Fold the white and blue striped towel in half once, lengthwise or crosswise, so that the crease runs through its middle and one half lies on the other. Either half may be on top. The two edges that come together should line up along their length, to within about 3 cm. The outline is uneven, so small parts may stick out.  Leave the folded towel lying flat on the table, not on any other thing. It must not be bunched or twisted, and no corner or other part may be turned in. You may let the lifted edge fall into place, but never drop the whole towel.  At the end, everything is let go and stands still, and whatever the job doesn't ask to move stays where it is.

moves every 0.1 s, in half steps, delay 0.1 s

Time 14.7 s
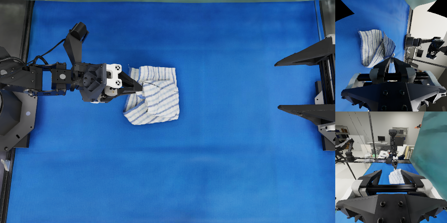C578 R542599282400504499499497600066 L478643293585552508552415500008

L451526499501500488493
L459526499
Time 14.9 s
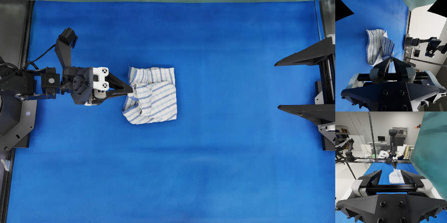C578 R542599282400504499499497600066 L473645292588547509547412500008

L463532500
L467532499
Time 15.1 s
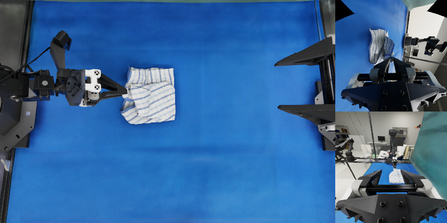C578 R542599282400504499499497600066 L470647292588546508546411499007

L471528500
L475524499
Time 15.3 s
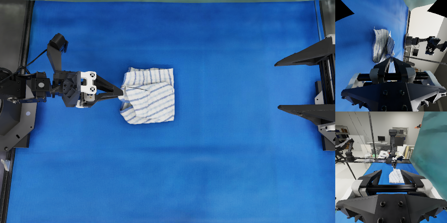C578 R542599282400504499499497600066 L467649292588546508546411499008

L479522501
L481520501
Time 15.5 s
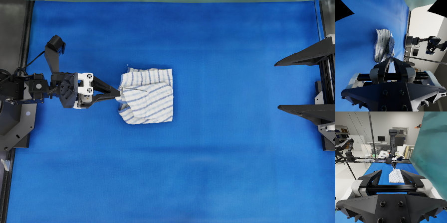C578 R542599282400504499499497600066 L466650292588546508546411500007

L481520501
L481520501
